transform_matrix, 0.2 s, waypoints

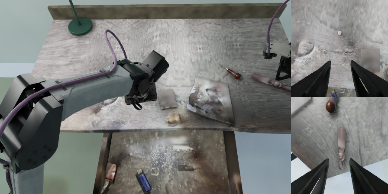R 473 -398 83, 3 8 -100, 90 -44 0, 47. L 384 94 55, 39 6 -92, 18 -98 2, 46. Camera 19 29 672, 50 7 -86, 5 -100 -5
right matrix: 0.441 0.897 0.033 0.473 0.894 -0.442 0.076 -0.398 0.083 -0.004 -0.997 0.083; gripper: 0.047
left matrix: 0.905 0.182 0.385 0.384 0.174 -0.983 0.057 0.094 0.389 0.016 -0.921 0.055; gripper: 0.046

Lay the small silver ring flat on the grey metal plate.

right matrix: 0.442 0.896 0.034 0.473 0.893 -0.444 0.075 -0.398 0.083 -0.003 -0.997 0.083; gripper: 0.048
left matrix: 0.855 0.172 0.489 0.401 0.175 -0.984 0.040 0.122 0.488 0.052 -0.871 0.085
